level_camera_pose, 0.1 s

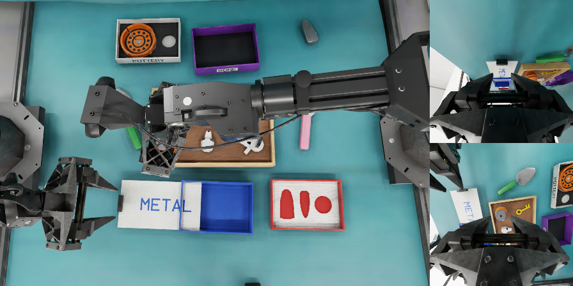R -104 558 123, -28 96 2, 15 2 99, 52. L -206 587 1, 50 87 -3, 4 1 100, 47. Camera 673, 0 98 20, 100 0 0
R474639281472596502515502599052 L449647250550587497504501600047

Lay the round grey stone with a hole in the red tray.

R475642281473596502515502599052 L449647250550587498504500600047
